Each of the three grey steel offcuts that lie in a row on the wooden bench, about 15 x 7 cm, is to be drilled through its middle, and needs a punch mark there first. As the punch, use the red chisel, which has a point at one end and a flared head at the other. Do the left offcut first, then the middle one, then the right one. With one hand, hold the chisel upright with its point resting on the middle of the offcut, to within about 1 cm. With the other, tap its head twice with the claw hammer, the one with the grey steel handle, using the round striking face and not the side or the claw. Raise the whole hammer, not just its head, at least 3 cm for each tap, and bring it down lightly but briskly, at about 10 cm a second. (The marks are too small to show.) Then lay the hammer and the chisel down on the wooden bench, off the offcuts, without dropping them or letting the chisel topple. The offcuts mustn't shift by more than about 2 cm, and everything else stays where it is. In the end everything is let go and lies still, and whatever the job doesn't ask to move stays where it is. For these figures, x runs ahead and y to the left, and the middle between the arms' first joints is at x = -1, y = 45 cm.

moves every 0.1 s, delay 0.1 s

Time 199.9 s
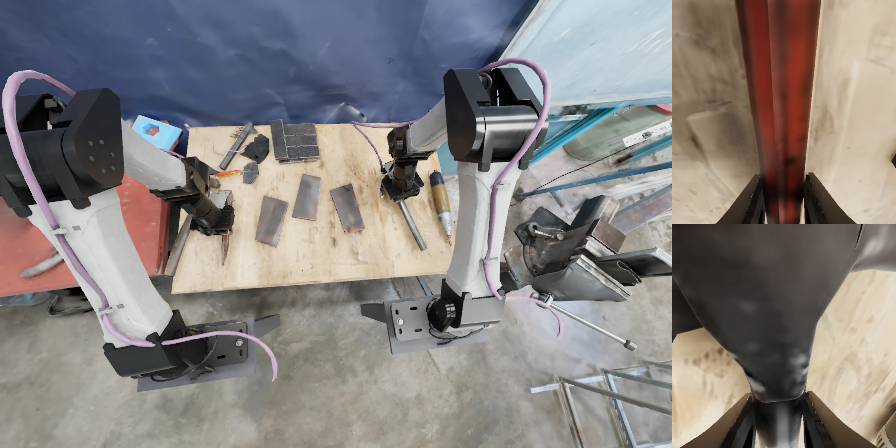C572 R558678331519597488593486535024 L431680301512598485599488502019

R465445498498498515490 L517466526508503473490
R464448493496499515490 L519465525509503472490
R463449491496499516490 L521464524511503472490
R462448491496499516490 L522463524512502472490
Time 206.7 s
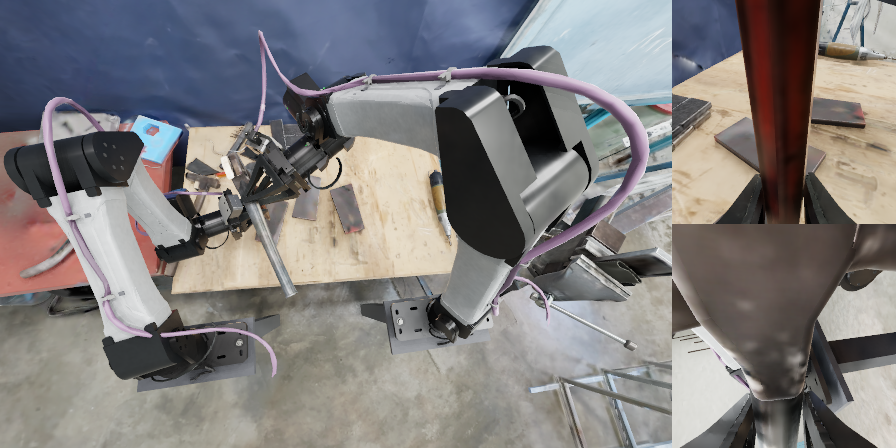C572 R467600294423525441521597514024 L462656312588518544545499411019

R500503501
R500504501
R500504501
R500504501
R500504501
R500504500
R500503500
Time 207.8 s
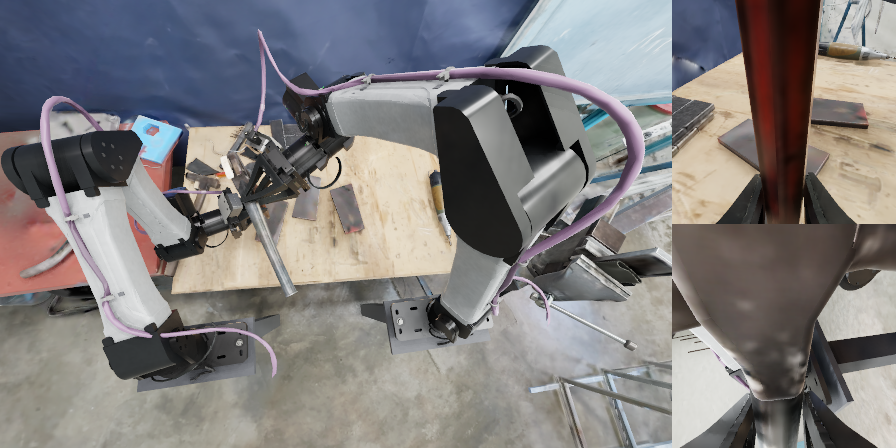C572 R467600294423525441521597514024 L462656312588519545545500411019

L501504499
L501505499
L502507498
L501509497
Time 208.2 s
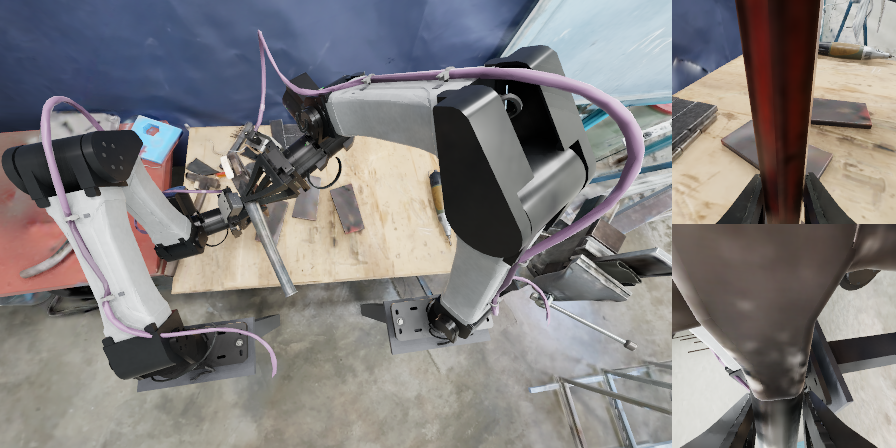C572 R467600294423525441521597514024 L461656313587518545545502411019

L501510495
L501510495
L501510495
L501510496
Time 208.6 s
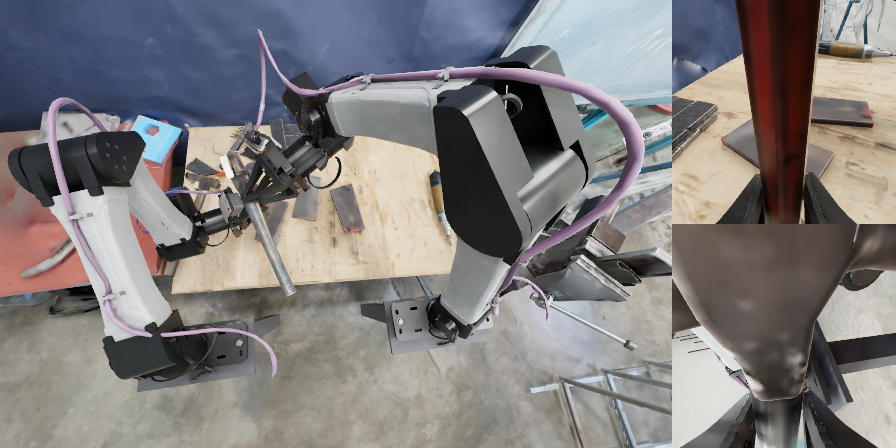C572 R467600294423525441521597514024 L462657313587518545545502411019

L501510496
L501510496
L501510495
L501509495
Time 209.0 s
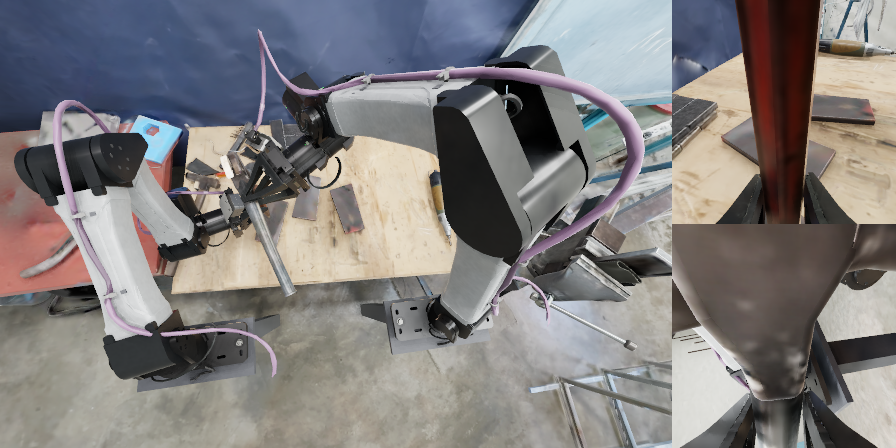C572 R467600294423525441521597514024 L462658313587518545545502411019

L501508495
L501507495
L501507495
L501507494
L501507495
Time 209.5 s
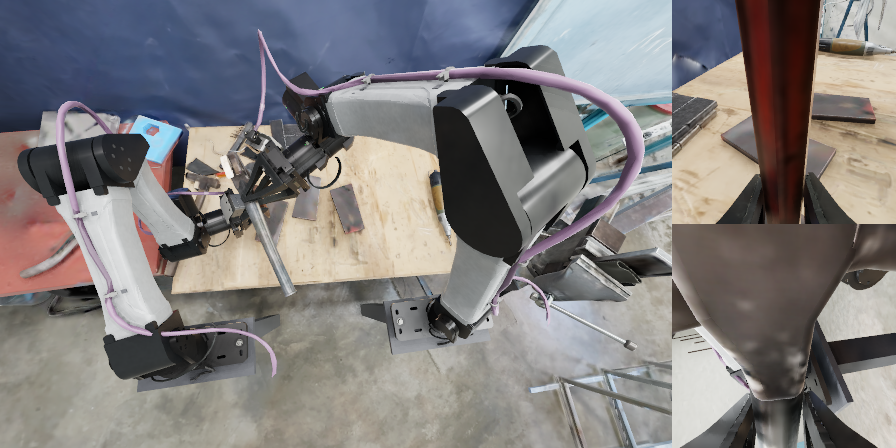C572 R467600294423525441521597514024 L462659313587518545545502411019

L501506496
L501504498
L500502499
hold
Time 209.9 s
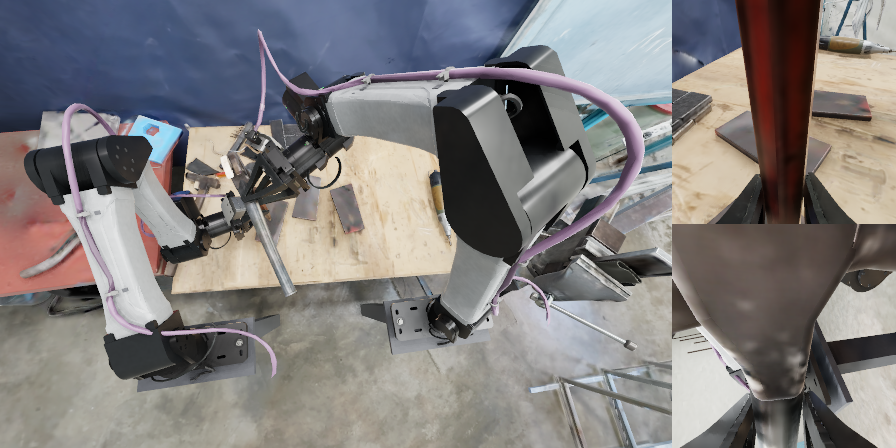C572 R467600294423526441521597514024 L462660312587519545545500411019

L500502500
L500500500
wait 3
R500511501
R500521501 L500501499
R500530501
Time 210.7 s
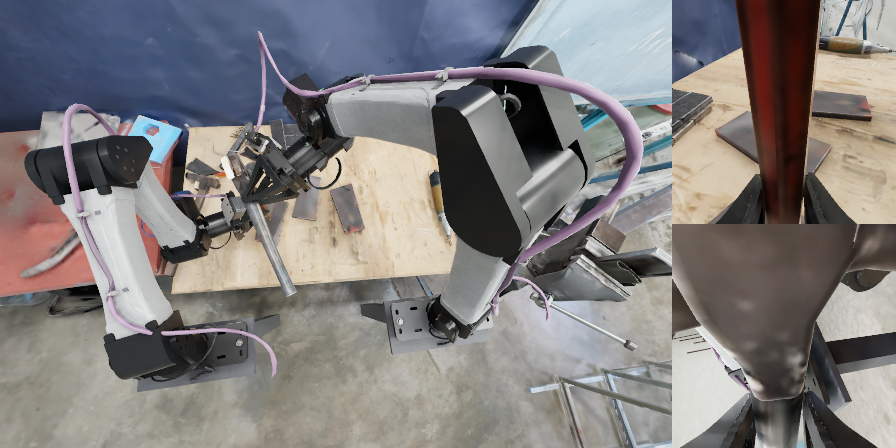C572 R467601294423526441522597514024 L462660312587519545545500411019

R500534501
R499532502
R498530503503500503490
R498529503503500503490
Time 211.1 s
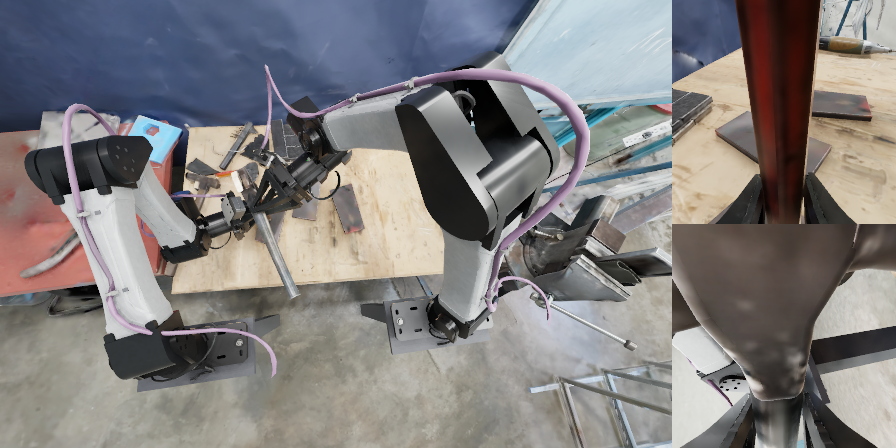C572 R467613293424526441524596512024 L462660312587519545545500411019

R498529503502500503490
R499530503502500502490
R499530502502500502490
R501510501
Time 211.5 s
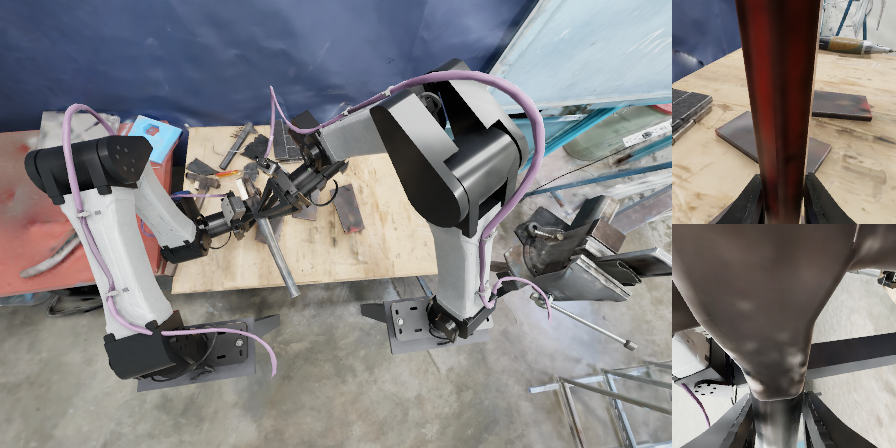C572 R467621294423524441519597515024 L462660312587519545546500411019

R503494499498501497490
R504480498498501494490
R504466498498501495490
R504453499498501495490
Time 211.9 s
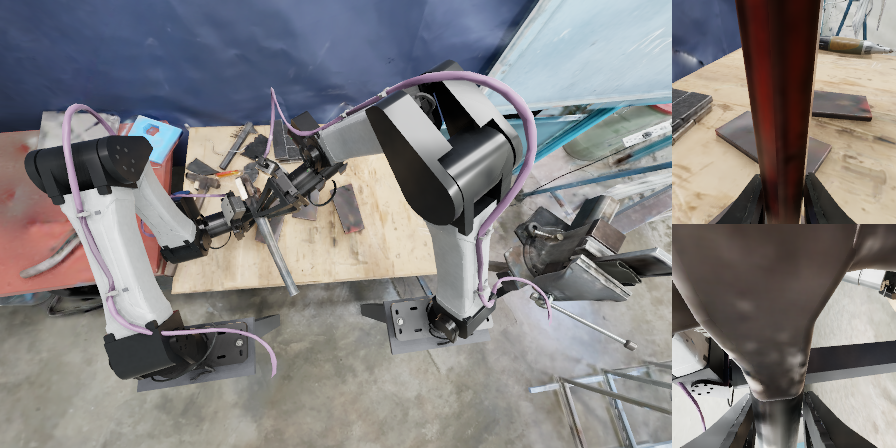C572 R466621294423524441518597515024 L462660312587519545546500411019

R501443501
R498460504
R498482504503501503490
R499505503
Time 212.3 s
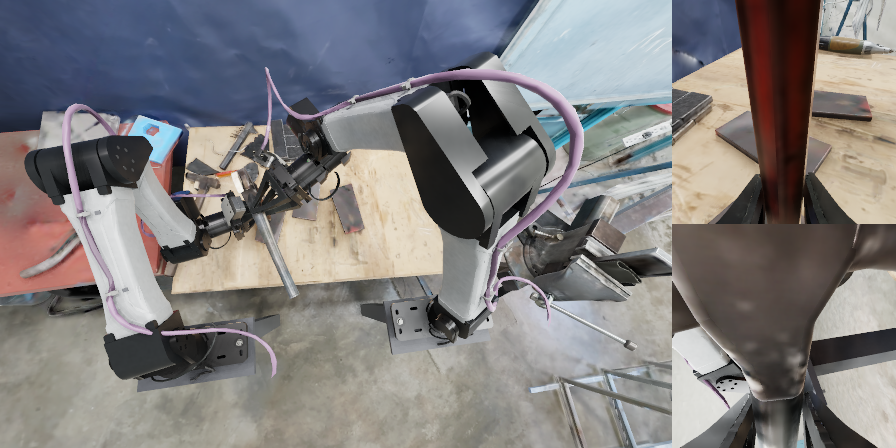C572 R467612294424526441523597513023 L462660312587519545546500411019

R500518502
R499525502
R499531502
R500532502
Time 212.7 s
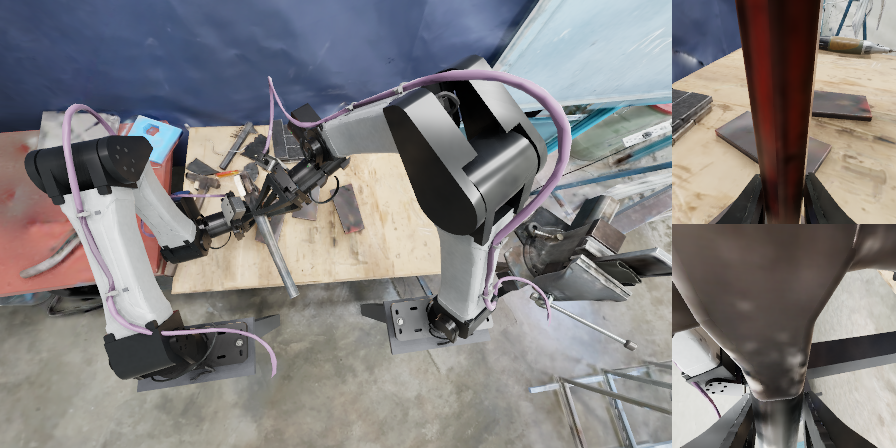C572 R467618294423526441522597514023 L462660312588519545545500411019

R499530502
R500510502
R503494500498501496490
R504479499497501494490
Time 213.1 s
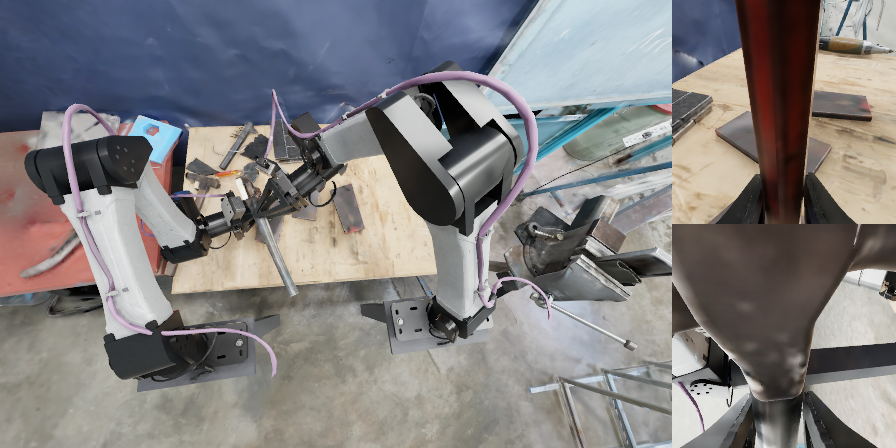C572 R466621294422522441515597517024 L462660312587519545545500411019

R504466499498501494490
R503453500499501495490
R500443503
R498438505 L500488501
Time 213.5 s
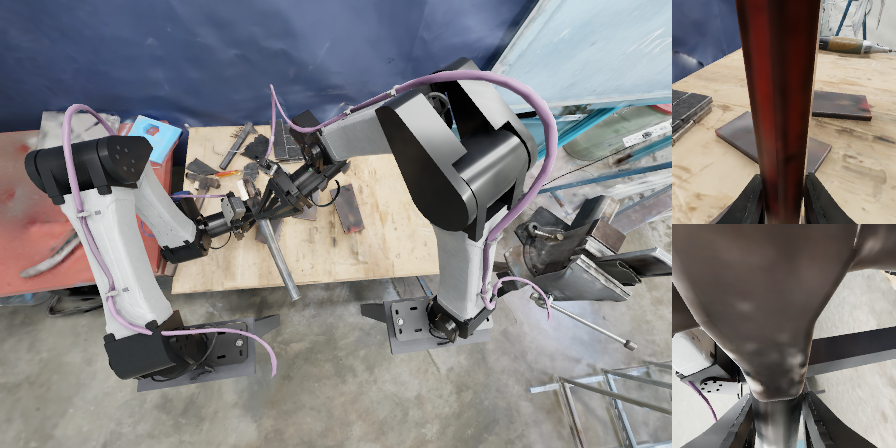C572 R468617293424525441523597512024 L462660312588518545545501411019

R497440505503501502490 L500475501
R505450508502503502490 L508466507500502500490
R513459512501505501490 L515458516503505500490
R521469519501507501490 L525464527505508500490
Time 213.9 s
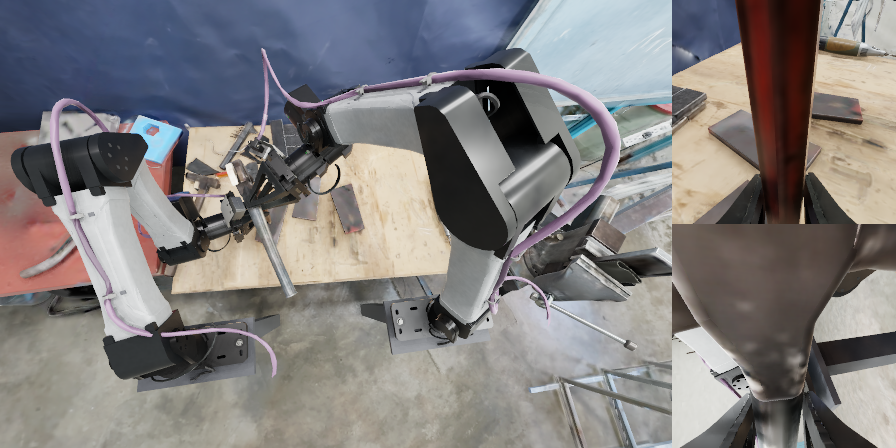C572 R467605294423526441522597513024 L463657311588521544545496411019

R527474527502509502490 L530472532505509499490
R529476530504510503490 L532481534504509499490
R529476529506510504490 L532484535503509499490
R529478526506509504490 L531487534503508499490
